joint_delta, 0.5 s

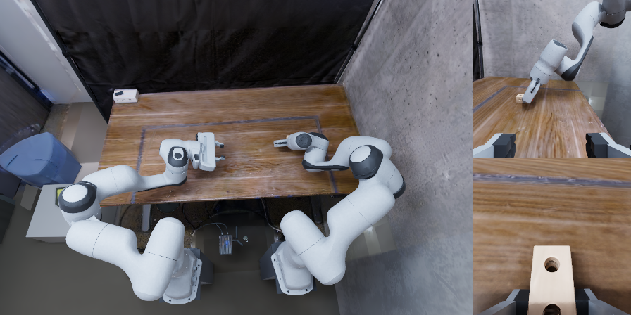R joints 120 -57 -136 -114 -116 160 115, 596 -344 21, 49 -3 -87, 2 -100 5, 29. L joints 72 80 -72 -138 1 156 144, 481 39 167, 0 -97 -26, -100 -2 6, 56. Camera -108 5 1221, 46 -3 -89, -7 -100 0

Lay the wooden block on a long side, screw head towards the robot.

R501494500501483515540490 L500500500500500500500501
